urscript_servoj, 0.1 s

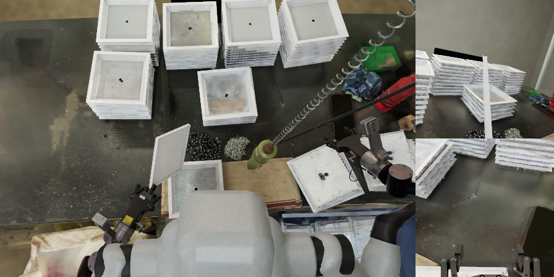R joints -33 35 44 -110 20 35 53, 362 -428 162, 74 33 -59, 39 -92 -2, 71. L joints 77 23 -16 -127 -40 -26 -36, 209 199 185, 85 -52 -4, -50 -83 27, 10. Camera 45 30 1207, 30 -2 -96, -4 -100 0
servoj([-0.5832, 0.6092, 0.7675, -1.9210, 0.3545, 0.6163, 0.9323]) # right
rq_move(0) # right
servoj([1.3381, 0.4022, -0.2723, -2.2197, -0.6970, -0.4549, -0.6266]) # left
rq_move(217) # left

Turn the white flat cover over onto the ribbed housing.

servoj([1.2836, 0.2544, -0.3157, -2.2080, -0.2534, -0.6524, -0.5323]) # left
rq_move(255) # left
